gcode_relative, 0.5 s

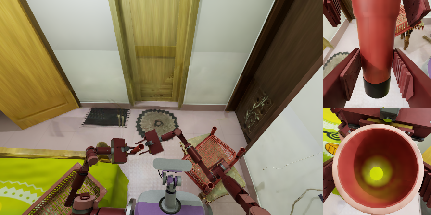R 434 216 453, -33 89 -30, 84 42 33, 68. L 429 257 423, 35 -73 -58, -94 -28 -21, 34. Camera -83 31 1427, 69 4 -72, 7 -100 1

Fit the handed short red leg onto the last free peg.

T1 G91 G1 X0.1 Y0.1 Z0.3 A0.0 B0.0 C0.0 S0.1
T2 G91 G1 X-0.1 Y0.0 Z-0.1 A0.0 B-0.1 C-0.1 S0.0
